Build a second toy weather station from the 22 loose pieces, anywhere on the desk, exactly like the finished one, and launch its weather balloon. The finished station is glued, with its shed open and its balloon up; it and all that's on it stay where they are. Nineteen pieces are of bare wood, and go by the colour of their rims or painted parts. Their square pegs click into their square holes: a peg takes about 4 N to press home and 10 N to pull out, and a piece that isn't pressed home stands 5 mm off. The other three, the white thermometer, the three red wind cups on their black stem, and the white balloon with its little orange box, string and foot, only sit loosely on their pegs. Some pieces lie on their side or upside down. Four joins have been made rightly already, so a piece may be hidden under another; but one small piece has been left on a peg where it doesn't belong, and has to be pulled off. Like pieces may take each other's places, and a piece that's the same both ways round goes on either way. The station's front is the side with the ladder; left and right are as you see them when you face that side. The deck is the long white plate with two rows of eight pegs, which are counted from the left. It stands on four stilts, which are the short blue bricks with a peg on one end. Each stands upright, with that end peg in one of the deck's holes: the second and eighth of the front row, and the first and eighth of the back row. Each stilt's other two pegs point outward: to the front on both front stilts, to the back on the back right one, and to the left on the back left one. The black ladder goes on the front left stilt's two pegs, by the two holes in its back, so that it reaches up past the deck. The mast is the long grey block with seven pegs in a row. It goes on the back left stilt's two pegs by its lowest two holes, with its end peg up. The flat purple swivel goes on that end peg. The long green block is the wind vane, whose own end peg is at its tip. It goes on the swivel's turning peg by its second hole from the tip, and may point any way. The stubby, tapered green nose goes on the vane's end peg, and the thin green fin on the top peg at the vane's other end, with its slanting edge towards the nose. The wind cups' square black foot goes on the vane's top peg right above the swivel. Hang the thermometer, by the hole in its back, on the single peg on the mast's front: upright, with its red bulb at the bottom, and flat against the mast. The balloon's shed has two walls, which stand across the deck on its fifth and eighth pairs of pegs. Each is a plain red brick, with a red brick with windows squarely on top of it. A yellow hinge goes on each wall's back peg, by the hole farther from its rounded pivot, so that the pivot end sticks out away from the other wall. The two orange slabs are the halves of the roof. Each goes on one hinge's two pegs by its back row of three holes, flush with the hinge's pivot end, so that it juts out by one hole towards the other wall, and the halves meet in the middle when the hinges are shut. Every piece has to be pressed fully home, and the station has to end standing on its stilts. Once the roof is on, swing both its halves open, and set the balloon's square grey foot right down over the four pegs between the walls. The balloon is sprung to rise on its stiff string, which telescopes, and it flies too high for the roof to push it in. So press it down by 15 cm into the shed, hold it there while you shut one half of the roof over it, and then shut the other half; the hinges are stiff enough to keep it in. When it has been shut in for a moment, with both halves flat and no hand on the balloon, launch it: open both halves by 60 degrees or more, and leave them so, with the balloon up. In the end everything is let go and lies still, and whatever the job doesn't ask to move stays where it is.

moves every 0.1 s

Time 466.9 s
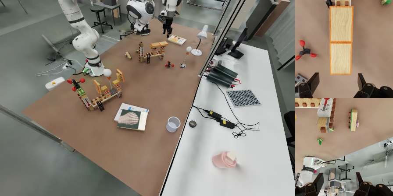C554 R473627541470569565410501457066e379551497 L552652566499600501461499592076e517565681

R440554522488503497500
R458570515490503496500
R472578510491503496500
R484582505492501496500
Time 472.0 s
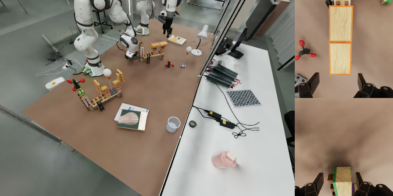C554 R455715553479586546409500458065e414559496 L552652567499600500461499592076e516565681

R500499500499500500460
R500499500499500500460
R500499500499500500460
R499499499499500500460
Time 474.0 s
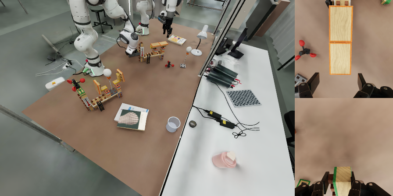C554 R457706555481587546409501460044e404555498 L552652567499600500461499592076e516565681

R492493492
R493495493
R493495493
R493495493
R494494493
R494494494
R494494494
R494494494
R494494494
R494494494
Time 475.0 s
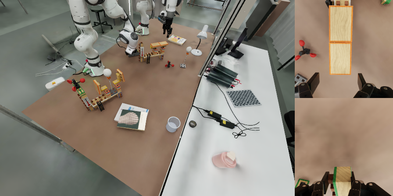C554 R456706555480587546409501459044e403555498 L552652567499600500461499592076e516565681

R495495493
R497496493
R499498494
R499499496
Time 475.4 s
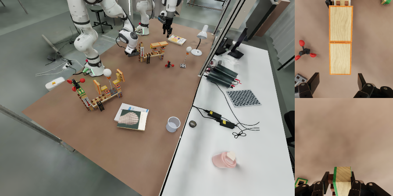C554 R455704554480587545409500459044e401554499 L552652567499600500461499592076e516565681

R500500497
R500500497
R500500498
R500500498
R500500498
R500500498
R500500498
R501500498
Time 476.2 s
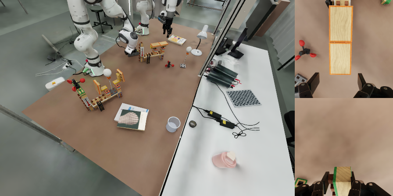C554 R455704554480587545409500459044e401554499 L552652567499600500461499592076e516565681

hold
hold
hold
hold
R500487500502498499490 L507503507
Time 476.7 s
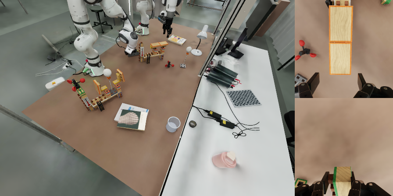C554 R455704553479587545409500458044e400554499 L552652567499600500461499592076e517565681

R500474500503497498490 L514506515
R502454500505495496490 L523511527
R503439499506493493490 L529515538
R503425498507491491490 L530515543
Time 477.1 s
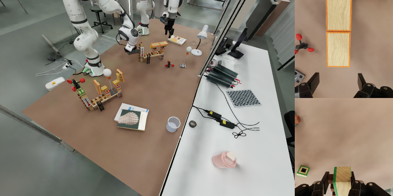C554 R454693554477584549411502455044e388552500 L560656572499600501461499592076e517564683

R503417497508491489490 L528513545
R502414497508491489490 L521510540
R502414497508490488490 L515507535
R503414499509490488490 L502492521496503500478
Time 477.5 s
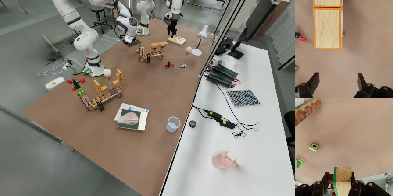C554 R454668553479583553415512448044e365552504 L568660581499600501461499592076e518561688

R504414502510490488490 L491477509493505499478
R505413503510490488490 L480457500489508498479
R506413504511490489490 L474442495487510498500
R507413504511489488490 L468431493484512496500
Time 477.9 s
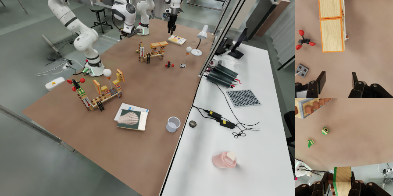C554 R453643553482580557421523443044e350556505 L564648579500599489468510594054e514557695

R508413504511489488490 L467425492483514495500
R519416501512489488490 L466424493483514494500
R529419497512488487490 L465425493483514494500
R549432490513488486490 L466427491483514493500
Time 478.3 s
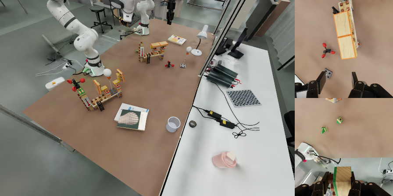C554 R455618552486577563430537439044e347557503 L556623573503595470483530594054e507553705

R566444485513487486490 L466429490483514492500
R582464481513487488490 L466430488483514491500
R593478478513487490490 L465431487484514490500
R600491476513487492490 L458438482482514489500
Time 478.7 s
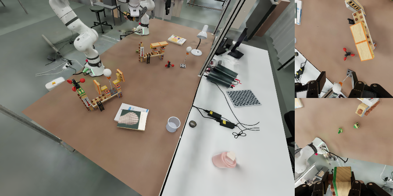C554 R472606546490572568442552437044e360553499 L546600568506588452500548588054e501551713

R603497475513488492490 L450444477481515488500
R602500475512489491490 L440468470480515487500
R599501475511490491490 L432490467481514486500
R590501478509491491490 L432512467483512486500
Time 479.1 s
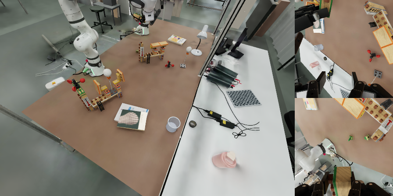C554 R496605539489566574452562438044e385551492 L529587556508573433519565573054e497550717

R582501480508492491490 L435526469485511486500
R569503484507493492490 L448529472489508487500
R559505486506494493490 L458528472491506489500
R543506491505495494490 L475525472494503493500
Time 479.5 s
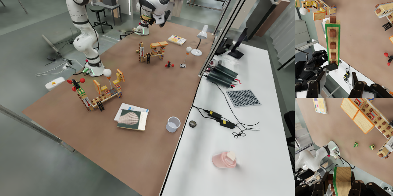C554 R512604535489563577459568439044e401554488 L512594548510563423535570562054e496550715

R531506495504496496490 L488523471496501496500
R522507497503497497490 L499516478
R518507498502498497490 L503508485
R516507498502499497490 L502500489
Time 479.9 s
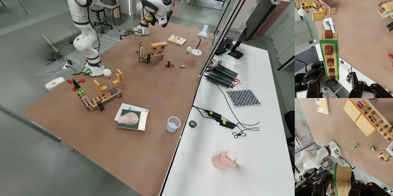C554 R515604534489562577461569439044e404555487 L511600544511561422537571560054e497551710

R516508498502499497490 L500496492
R516509499502499498490 L498495493
R516509499502499498490 L498497493
R516509499502499498490 L499498493
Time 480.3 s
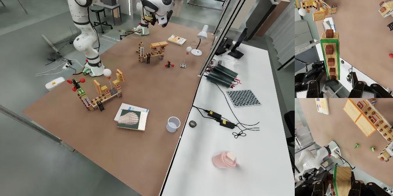C554 R515604534489562577461569439044e405555487 L511600543511561421537571560054e498551710

R516509499502499498490 L499498493
R516509499502499498490 L500498493
R515509499502499498490 L500498493
R513507499 L499498493
R509504500 L499498493
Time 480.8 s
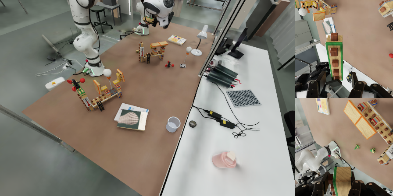C554 R517606533488562578462570439044e407556486 L511600543511561421537571560054e498551710

R506500501 L499498493
R504498502 L499498493
R503498502 L499498493
R502499502 L500499494
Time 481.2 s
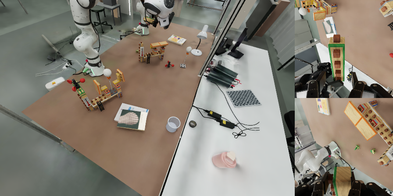C554 R518606533488562578463570439044e408556486 L510599543511560421537571560054e498551709

R502499502 L500500495
R502500502 L501501497
R502500502 L500501498
R502500502
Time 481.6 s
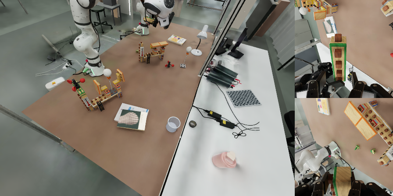C554 R518606533488562578463570439044e408556486 L511599542511560421537571560054e498551708

R502500502
R502500502
R502500502
R501500502
R501499501
hold
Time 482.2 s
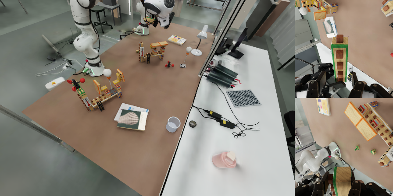C554 R519606533489562578463570439044e408556486 L510599542511560421537571560054e498551708

hold
hold
hold
L502504495
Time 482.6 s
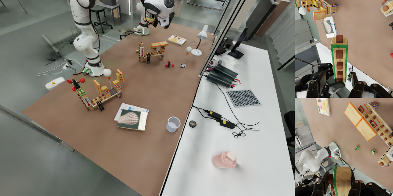C554 R519606533489562578463570439044e408556486 L511599542512561421537571560054e498551708

L503509489499501500500
L503512484
L503513481
L501510482
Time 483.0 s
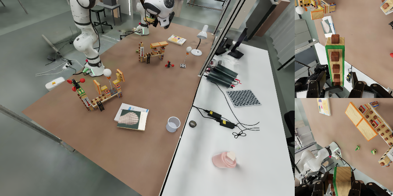C554 R519606533489561578463570440044e408556486 L512603539512561422537570561054e500552705

L500507484
L500504487
L499503489
L499500492
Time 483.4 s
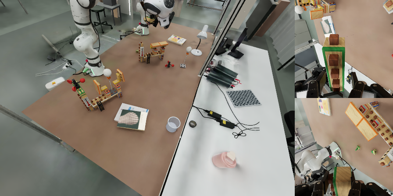C554 R519606533489561578463571440044e408556486 L512606535511561422537570561054e502553701

L499500493
L499501493
L499501494
L499501494
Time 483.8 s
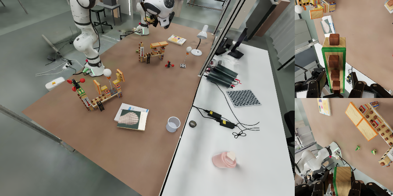C554 R519606533489561578463571440044e408556486 L512606534512561422537570561054e503554699

L499500495
L499499496
L499498498
L498497499
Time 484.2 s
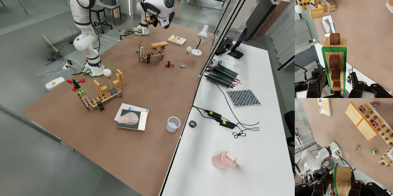C554 R519606533489561578463571440044e408556486 L513606533511561422537571560054e503554699

L498498499499501500460
L498500499499501500460
L498500499499501500460
L498500499499501500464
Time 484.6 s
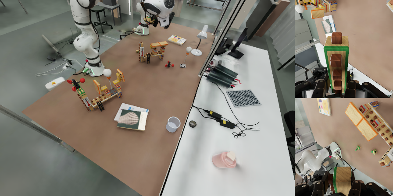C554 R519606534489561578463571440044e408556486 L513606533511561421537571560032e503554699

L498500500499501500468
L498500500499501500468
L498500500499501500468
hold
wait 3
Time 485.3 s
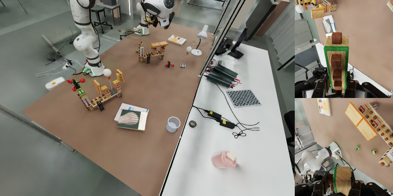C554 R519606533489561578463571440044e408556486 L513606533511560421537571560032e503554698

L498500500
L498500501
L498500501
L498500501
R499500501 L499500500
R500500500 L501500500
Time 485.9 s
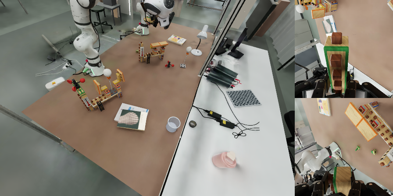C554 R519606533489561578463571440044e408556486 L513606533511560421537572559032e503554698

R500500500500500500515
R500500500500500500515
R500500500500500500515
R500501500500500500509
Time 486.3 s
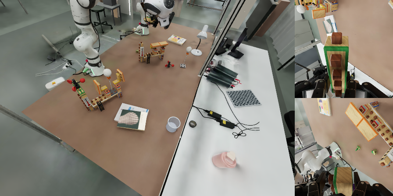C554 R519606533489561578463571440059e408556486 L513606532511559420538572558032e504554698

hold
hold
hold
hold
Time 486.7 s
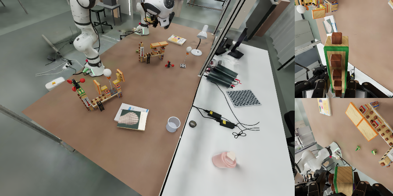C554 R519606533489561578463571440059e408556486 L513606532510559420537572558032e504554698

hold
hold
hold
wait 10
L503500514
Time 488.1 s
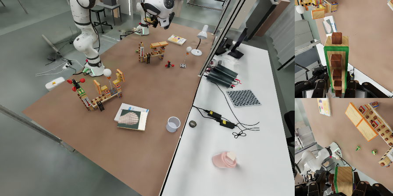C554 R519606533489561579463571440059e408556486 L513606532510560421537572559032e503554699

L505502528
R501494492 L508505550
R502488484 L511507568
R499489481497502502500 L514508585
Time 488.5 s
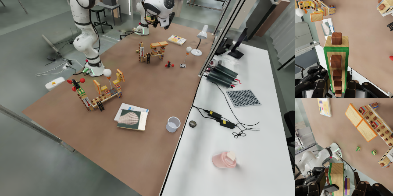C554 R520605531491561579462571440059e408556486 L514608543508561421537572559032e499552707

R495491480495503505500 L516508595499498498490
R487511497490507509500 L516507600499497498490
R479529514486510513500 L513506600498498499490
R472547530482513515500 L511505597
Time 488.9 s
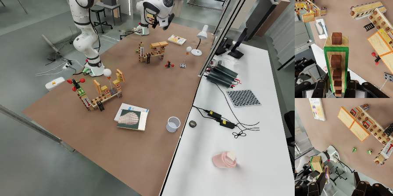C554 R518609530491566575453563438059e406556486 L519611569511562422537570561032e492550730

R466559541480516515500 L510506594
R462564544479518515500 L508506585
R459565541478520514500 L506505577
R459563538478521513500 L502503564
